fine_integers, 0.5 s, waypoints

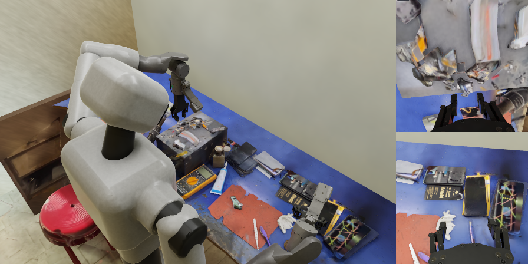R 464 -329 169, 77 22 -60, 26 -96 -1, 72. L 461 346 183, 0 0 -100, -100 -2 0, 35. Camera -199 -504 1054, 50 55 -67, 74 -67 0
46350,-32897,16950,-26770,-3511,-13400,7240,46126,34642,18346,-22458,21904,30,3497

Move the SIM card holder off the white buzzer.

46350,-32897,16950,-26770,-3511,-13400,7240,46098,34527,15923,-22445,21934,25,3402
